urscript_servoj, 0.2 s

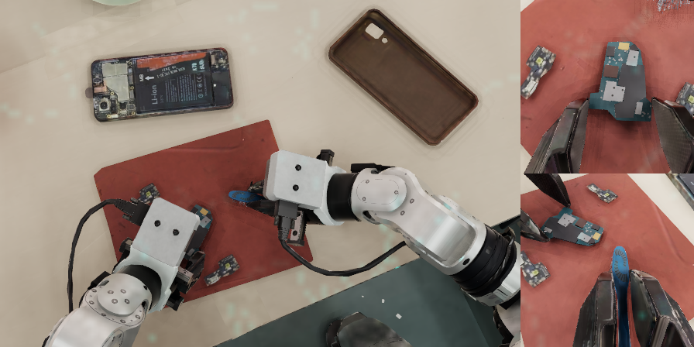R joints -28 -32 19 -23 20 52 30, 288 -27 35, 43 72 -55, 86 -52 -2, 11. L joints -42 54 -30 -27 -62 68 3, 272 69 21, 37 -49 -79, -78 -63 2, 43. Camera 86 49 933, 24 -10 -97, -37 -93 0
servoj([-0.4913, -0.5660, 0.3369, -0.4027, 0.3422, 0.9029, 0.5160]) # right
rq_move(219) # right
servoj([-0.7370, 0.9474, -0.5212, -0.4678, -1.0850, 1.1824, 0.0499]) # left
rq_move(119) # left

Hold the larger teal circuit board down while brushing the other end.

rq_move(255) # right
servoj([-0.8674, 1.0635, -0.7371, -0.3116, -0.7659, 0.8582, -0.4725]) # left
rq_move(154) # left
